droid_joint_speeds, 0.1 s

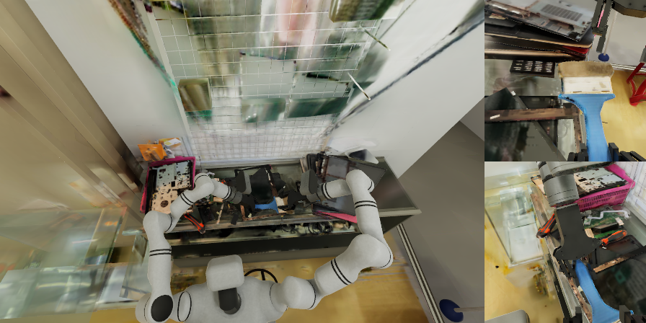R joints -95 -14 -1 -63 -1 -90 99, 338 -239 233, 22 65 -73, 95 -32 0, 48. L joints -96 -83 113 58 74 79 -152, 364 -140 151, 2 -65 -76, -100 -4 0, 32. Camera -52 -54 1022, 62 -3 -78, -8 -100 -3

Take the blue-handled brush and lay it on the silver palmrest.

[-0.01, 0.01, 0.00, -0.01, 0.01, 0.01, -0.01, 0.22, 0.31, 0.41, -0.06, 0.60, 0.08, -0.04, -0.60, 1.00]
